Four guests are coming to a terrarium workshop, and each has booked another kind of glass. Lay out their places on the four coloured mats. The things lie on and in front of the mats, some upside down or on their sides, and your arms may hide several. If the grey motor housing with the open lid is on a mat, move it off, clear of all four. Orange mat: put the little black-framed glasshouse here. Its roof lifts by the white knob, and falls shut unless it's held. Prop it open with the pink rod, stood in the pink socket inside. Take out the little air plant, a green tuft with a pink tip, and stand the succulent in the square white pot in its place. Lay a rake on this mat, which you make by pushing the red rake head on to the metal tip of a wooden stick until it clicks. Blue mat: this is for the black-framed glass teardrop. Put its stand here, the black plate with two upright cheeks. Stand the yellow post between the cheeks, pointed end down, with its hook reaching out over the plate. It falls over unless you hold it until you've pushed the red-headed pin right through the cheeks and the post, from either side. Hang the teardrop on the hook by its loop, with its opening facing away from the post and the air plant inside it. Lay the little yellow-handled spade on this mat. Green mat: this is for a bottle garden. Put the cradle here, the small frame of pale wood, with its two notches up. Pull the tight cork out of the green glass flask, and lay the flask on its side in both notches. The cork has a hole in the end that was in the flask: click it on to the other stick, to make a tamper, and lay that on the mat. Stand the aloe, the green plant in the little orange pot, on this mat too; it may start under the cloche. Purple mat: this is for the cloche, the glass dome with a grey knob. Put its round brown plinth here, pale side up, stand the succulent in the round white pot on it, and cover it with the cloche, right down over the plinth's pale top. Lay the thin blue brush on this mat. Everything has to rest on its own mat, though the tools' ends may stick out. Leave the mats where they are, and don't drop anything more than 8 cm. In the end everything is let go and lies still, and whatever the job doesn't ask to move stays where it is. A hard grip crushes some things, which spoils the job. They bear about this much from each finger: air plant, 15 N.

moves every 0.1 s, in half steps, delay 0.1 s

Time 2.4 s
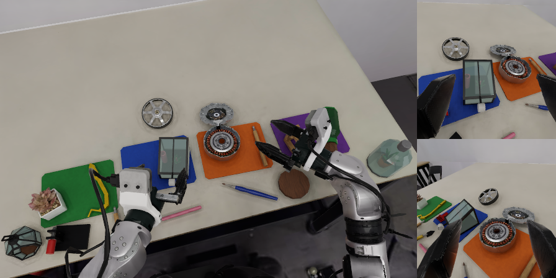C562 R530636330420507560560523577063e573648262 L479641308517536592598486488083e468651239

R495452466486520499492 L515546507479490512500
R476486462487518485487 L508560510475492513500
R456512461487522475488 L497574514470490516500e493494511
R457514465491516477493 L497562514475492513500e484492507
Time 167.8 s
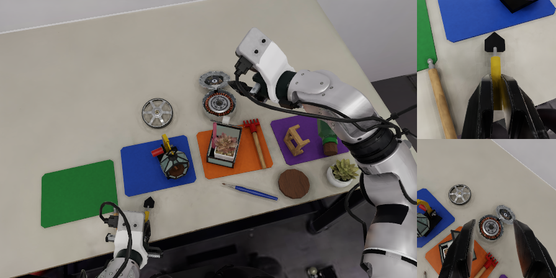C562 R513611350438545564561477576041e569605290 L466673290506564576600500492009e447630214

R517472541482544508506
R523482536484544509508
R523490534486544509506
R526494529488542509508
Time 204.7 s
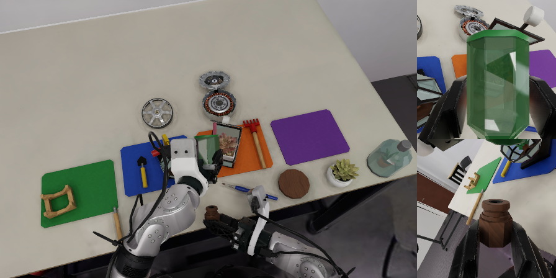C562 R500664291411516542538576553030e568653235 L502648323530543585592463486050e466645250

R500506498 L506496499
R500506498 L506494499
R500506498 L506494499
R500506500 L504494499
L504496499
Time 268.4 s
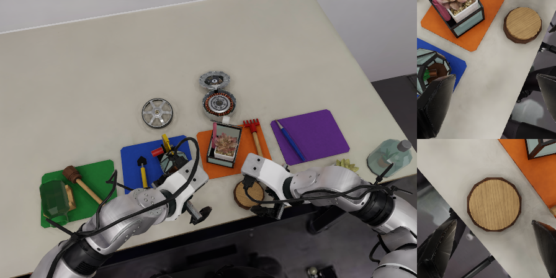C562 R529674307455586522544500590083e584629276 L496655301546578543565503424082e447622252

R488534509
R488532508
R490528508
R490526506
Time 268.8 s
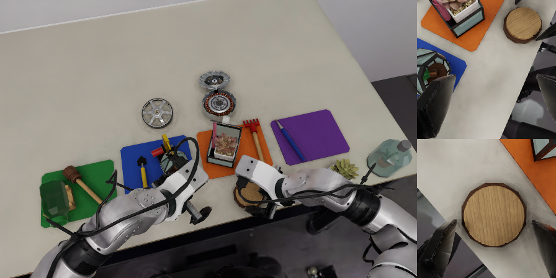C562 R526679309455587522544500590083e581631276 L496655301546578543565503424082e447622252

R493516505
R496508501
R500502500500498500460
R500502500500498500460
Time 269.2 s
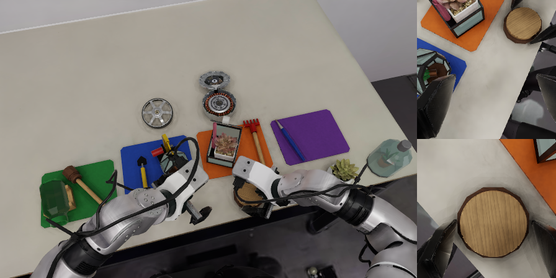C562 R526680309455587522544500590074e580632276 L496655301546578543565503424082e447622252

R500502498500500498460
R500502498500500498460
R500502498500500500460
R502496500
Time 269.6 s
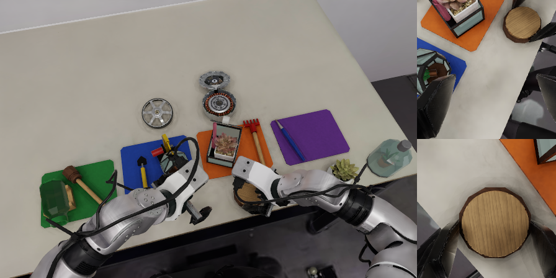C562 R526680309455587522544500590074e580631277 L496655301546578543565503424082e447622252

R500488498
R500470498
R498452500
R498460502
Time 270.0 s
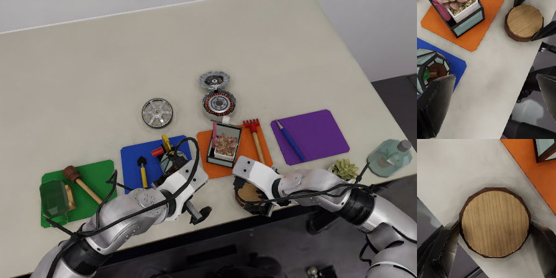C562 R526677309456587522544499590074e581631277 L496655301546578543565503424082e447622252

R498478500
R500492500
R498494502
R498492502
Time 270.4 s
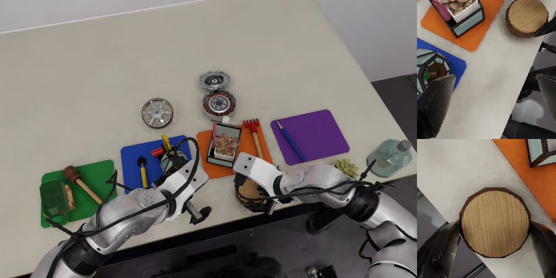C562 R526675309456587522544500590074e581630278 L496655301546578543565503424082e447622252

R498492502
R498494502
hold
hold
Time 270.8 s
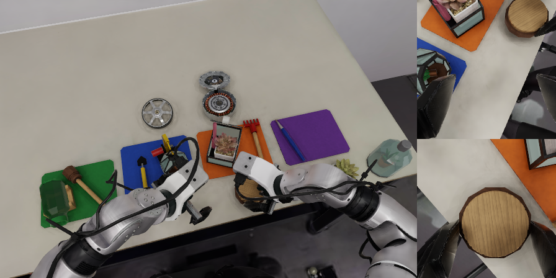C562 R526674309455587522544500590074e581629278 L496655301546578543565503424082e447622252

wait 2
R523488518500510500490
R546476533502522502490
R558472542502528502490
R557476546501528504490
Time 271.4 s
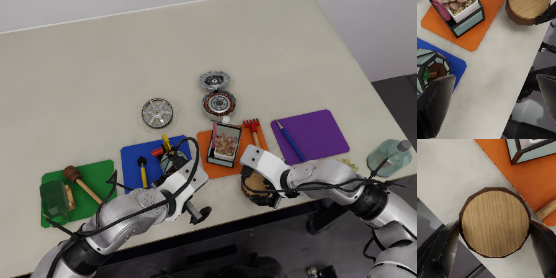C562 R532670314457586528552498585074e583627277 L496655301546578543565503424082e447622252

R558482550499530504490
R558486550500530502490
R560490551500530502490
R564492554500530502490
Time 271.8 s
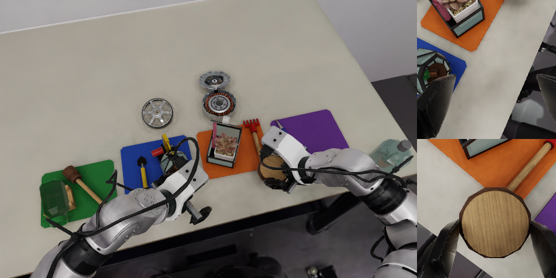C562 R542668322461586534566500575074e586624276 L496655301546578543565503424082e447622252

R563492556502530502490
R565492556502532500490
R569494557500532500490
R565496550500530498490
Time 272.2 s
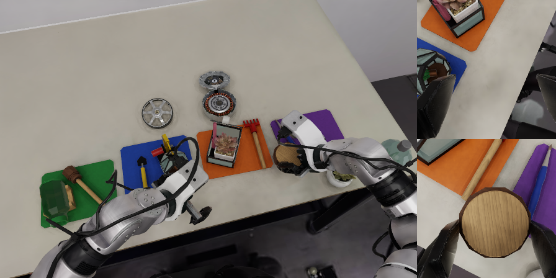C562 R553666333467585542580501561074e586622277 L496655301546578543565503424082e447622252

R569502549498532498490
R571508547495536497490
R557508538497530497490
R558520534495532495490
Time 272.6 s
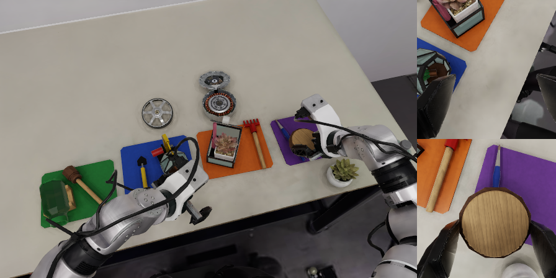C562 R562665340475585546589501546074e584621279 L496655301546578543565503424082e447622252

R558526534495532495490
R547522529497526495490
R541530518497522495490
R532534511499518496490
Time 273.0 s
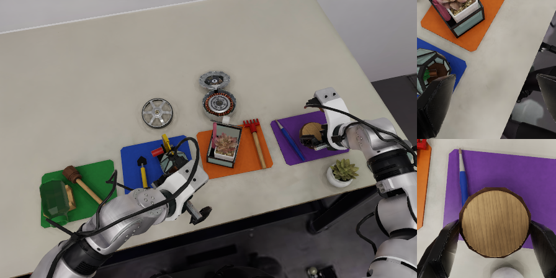C562 R570670345483587547595501531074e580621282 L496655301546578543565503424082e447622252

R526534514499516496490
R520520511501510496490
R515520506501506496490
R510520500
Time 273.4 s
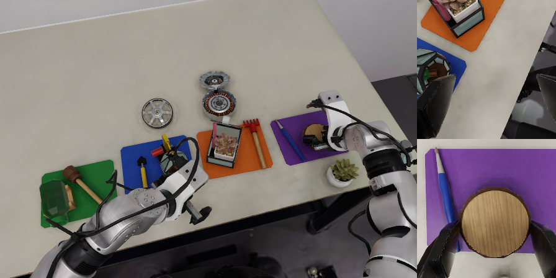C562 R572673347486586549597501525074e579622283 L496655301546578543565503424082e447622252

R506524499
R506522499
R506518499
R507518497
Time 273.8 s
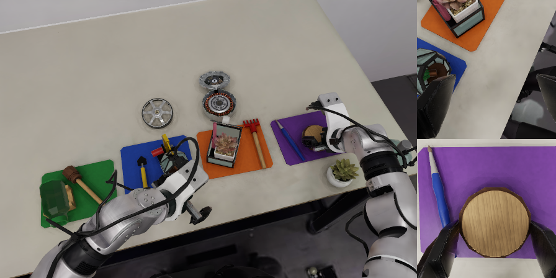C562 R572676347487586549597501524074e578623283 L496655301546578543565503424082e447622252

R505520495
R503520495
R505516495
R505510497
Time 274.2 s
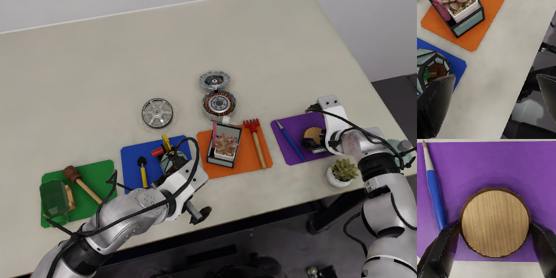C562 R572678347487586549597501524074e577624283 L496655301546578543565503424082e447622252

R505508497
R503506497
R503506497497498497514
R503504497497498497511
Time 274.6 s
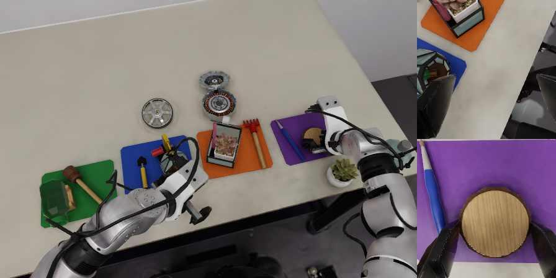C562 R572679347487586549597501524074e577624283 L496655301546578543565503424082e447622252

R504504499498500498509
hold
hold
hold
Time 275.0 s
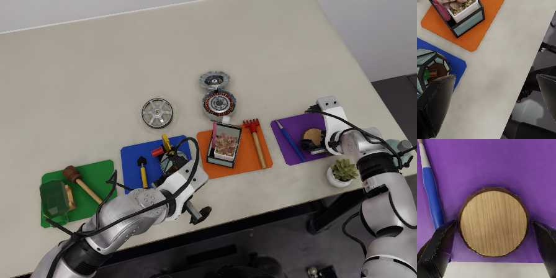C562 R573679347487587549597500524082e577624283 L496655301546578543565503424082e447622252

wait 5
R501490496
R502480492
R501468488
R499460487
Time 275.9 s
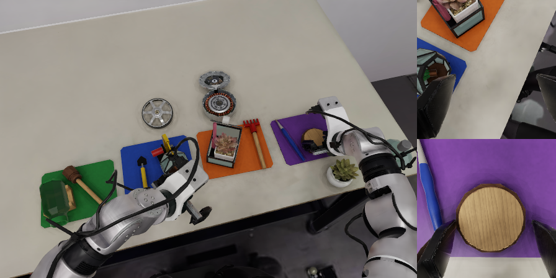C562 R574677345489587548597499524083e580624281 L496655301546578543565503424082e447622252

R502446474511504507500
R507432463520508513500
R507420452533510518500
R502412455543510520500
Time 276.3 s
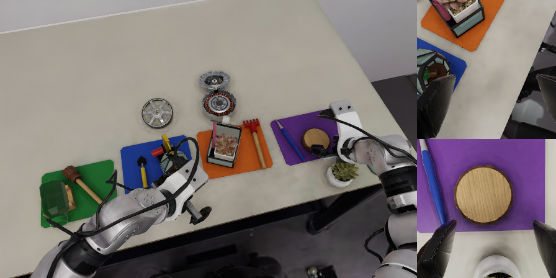C562 R578671337490584553598500519082e589625271 L496655301546578543565503424082e447622252

R503418449548508515495
R506418454553506512495
R505428468546502506500
R511446468542498505500
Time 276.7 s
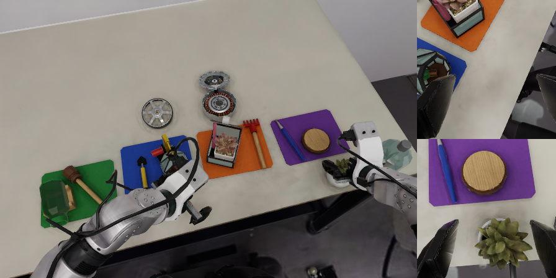C562 R580663325487569571599503515078e597628249 L496655301546578543565503424082e447622252

R518472457536494506500
R527488445532494503500
R519478470527494500500
R513490480521494499500
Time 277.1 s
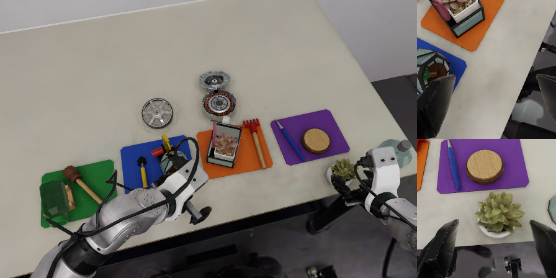C562 R583663317483557580598504519078e597630236 L496655301546578543565503424082e447622252

R512506484515492497500
R514522476509494498500
R513524478505496497500
R511520480505496497500
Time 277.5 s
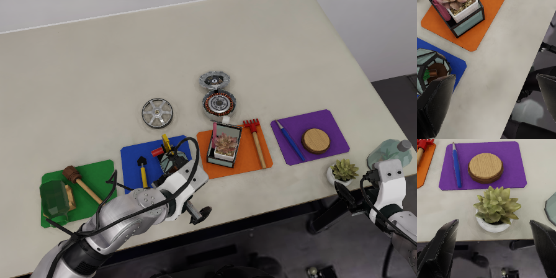C562 R584665314480552583597502522078e595631231 L496655301546578543565503424082e447622252

R510518482
R510516484
R510516484502498498500
R510516484
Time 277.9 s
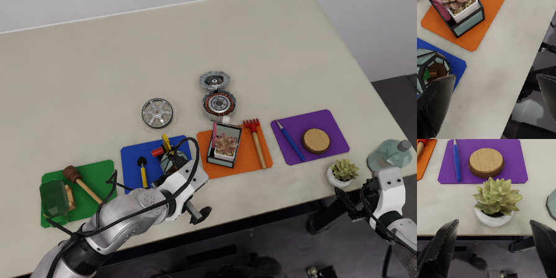C562 R584668312478550584597501524078e594632229 L496655301546578543565503424082e447622252

R510516482
R507510485
R507506489
R506504491
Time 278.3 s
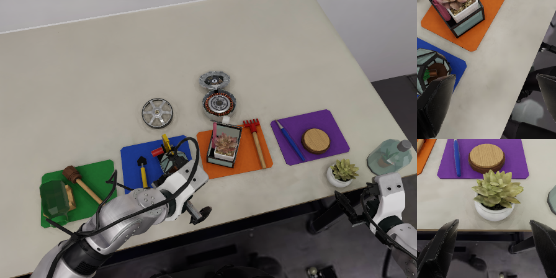C562 R585669311478549584597501525078e593632228 L496655301546578543565503424082e447622252

R506504491
R506502491
R506502491
R505500495
hold
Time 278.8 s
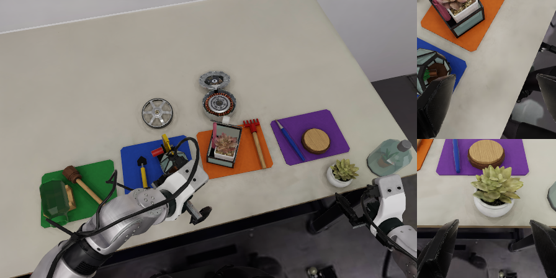C562 R585670310479551584597501524078e593632227 L496655301546578543565503424082e447622252

hold
hold
hold
hold
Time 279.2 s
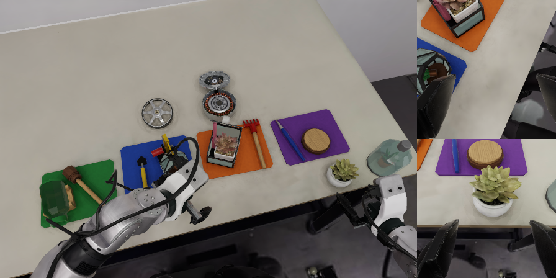C562 R586669310479550584597501524078e593633229 L496655301546578543565503424082e447622252

R494516525500498500500
R487530548
R485544558
R489548547495498497500
R494538527495500497500
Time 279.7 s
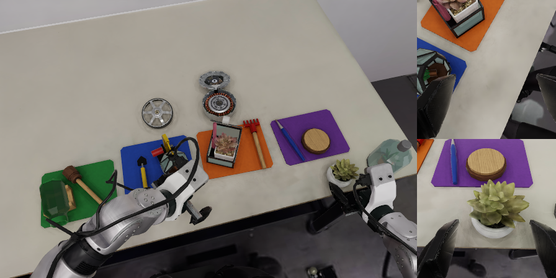C562 R583673320477549584597501525078e592637235 L496655301546578543565503424082e447622252

R495532521
R491526523
R494518519
R496514507
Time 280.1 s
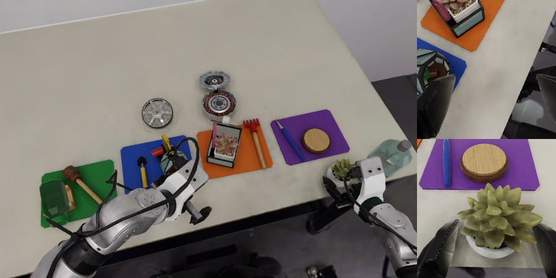C562 R582677324478550584597500525078e591639240 L496655301546578543565503424082e447622252

R498508500
R498502502500498500460
R495500503500498500460
R496502501500498500460
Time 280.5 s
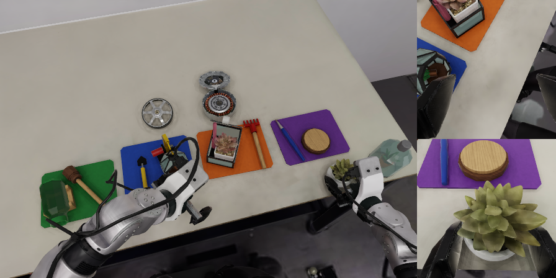C562 R582678324478550584597500525059e591640241 L496655301546578543565503424082e447622252

R498502502500500500460
R498502502500500500460
R498502500498500500460
R500496500
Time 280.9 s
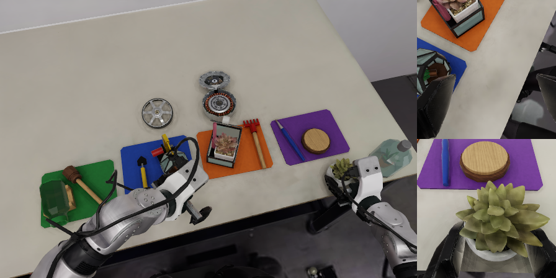C562 R582678324478550584597500526059e591639241 L496655301546578543565503424082e447622252

R500488500
R500470500
R500450500
R501454504
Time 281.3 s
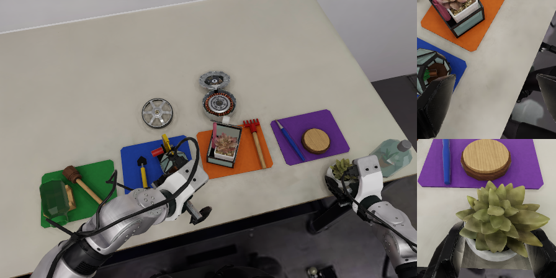C562 R582675323478553582597500526059e592638241 L496655301546578543565503424082e447622252

R499470506
R501486504
R503488505
R503488505
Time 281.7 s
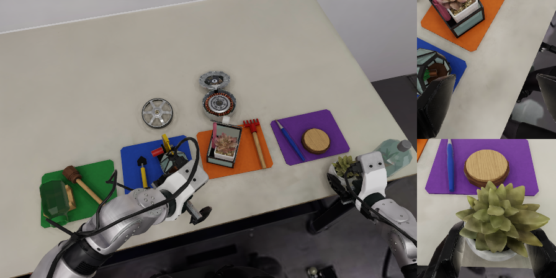C562 R582673324478552582597500526059e593637240 L496655301546578543565503424082e447622252

R503490505
R502492502
R502494502
R500496502
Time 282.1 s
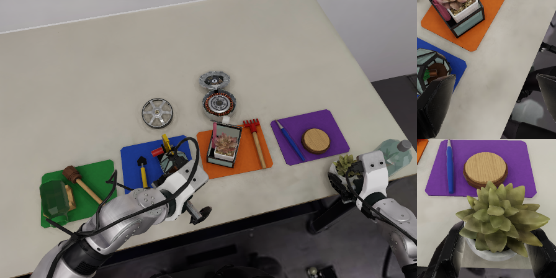C562 R582672324478551583597500526059e593637241 L496655301546578543565503424082e447622252

hold
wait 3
R487478532502508500490
R474456562504516501490
R466462576500518502490
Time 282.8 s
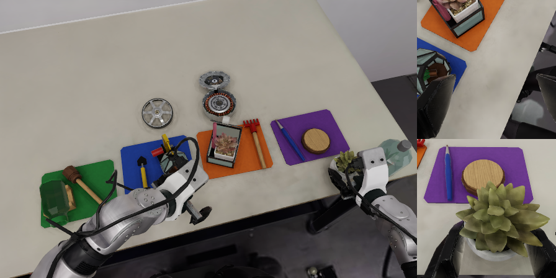C562 R580667330482548586598499521059e592637245 L496655301546578543565503424082e447622252

R469486565494516501490
R478504552490514500490
R487514528490510500490
R491518523492506498490
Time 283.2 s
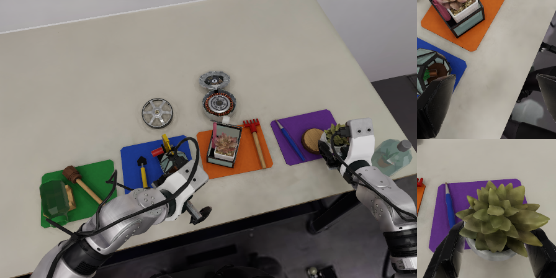C562 R576663341489549587599500512059e588639256 L496655301546578543565503424082e447622252

R488516526
R487514530498504500490
R492514525
R491510521
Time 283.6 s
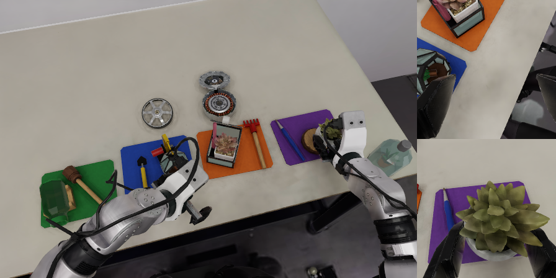C562 R574665345490550586599502510059e586640261 L496655301546578543565503424082e447622252

R494506519
R492506519498502498490
R490506516
R488506518
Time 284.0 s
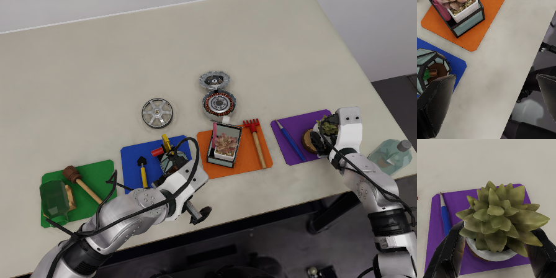C562 R573665348492550586600501509059e585640263 L496655301546578543565503424082e447622252

R493506513
R494504509
R495500505
R493498505
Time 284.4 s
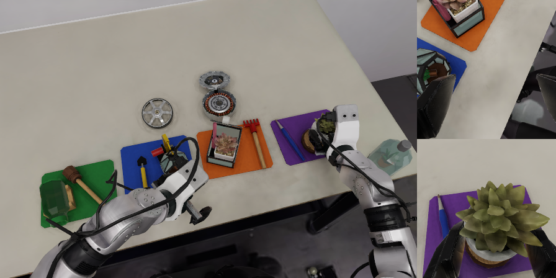C562 R573666350493551586600501508059e584640265 L496655301546578543565503424082e447622252

R491498504
R493498503
R496498501
hold
